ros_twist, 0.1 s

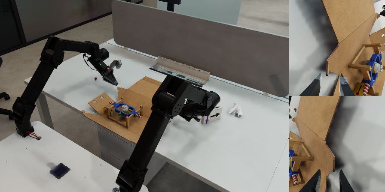R 466 -216 65, 22 81 -54, 38 -59 -72, 25. L 478 169 71, 4 -80 -60, -41 -56 72, 25. Camera -411 -663 833, 67 48 -57, 58 -81 0

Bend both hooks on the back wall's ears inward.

right_twist: {linear: {x: -0.003, y: 0.022, z: -0.018}, angular: {x: 0.00, y: 0.05, z: 0.03}}
right_gripper: {position: 0.026}
left_twist: {linear: {x: -0.001, y: -0.013, z: -0.014}, angular: {x: 0.00, y: 0.00, z: 0.00}}
left_gripper: {position: 0.026}
